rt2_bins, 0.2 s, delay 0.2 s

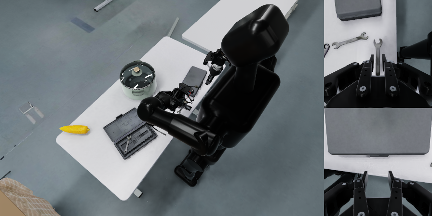R 256 -305 80, 17 4 -99, 23 -97 0, 43. L 267 -46 65, 4 -41 -91, -100 -9 0, 20. Camera -53 507 1113, 34 -37 -86, -75 -66 -1

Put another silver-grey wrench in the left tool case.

0 137 146 131 130 122 133 110 133 147 129 128 128 134 255
